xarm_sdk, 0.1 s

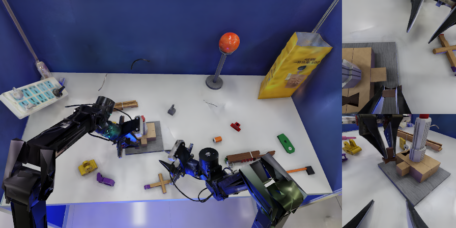R 322 -53 54, 47 81 -34, 87 -50 0, 40. L 377 50 65, -5 -69 -72, -100 -2 9, 14. Camera -2 9 853, 54 -10 -84, -6 -99 8
right.set_servo_cartesian([322.4, -52.7, 53.5, -179.5, -69.9, 59.5])
right.set_gripper_position(392)
left.set_servo_cartesian([376.6, 50.1, 65.2, 173.2, -43.7, -84.2])
left.set_gripper_position(132)

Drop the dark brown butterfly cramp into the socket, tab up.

right.set_servo_cartesian([322.5, -52.8, 53.5, -179.6, -69.9, 59.5])
right.set_gripper_position(398)
left.set_servo_cartesian([394.0, 59.5, 82.4, 176.3, -45.5, -84.5])
left.set_gripper_position(0)
